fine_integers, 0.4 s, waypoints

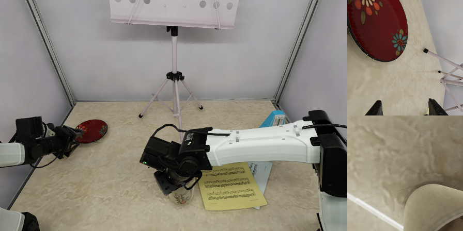R 166 25 119, 36 21 -91, 55 -83 3, 42. L 359 378 112, 78 -35 -52, 36 -43 83, 47. Camera -181 6 666, 77 1 -64, 0 -100 -1
16563,2505,11876,-28437,-8685,-6413,4171,35948,37850,11165,20110,9758,8011,4687

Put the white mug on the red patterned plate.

17286,334,20328,-27611,-7272,-7643,4244,32326,31247,12297,22495,5315,7594,4724
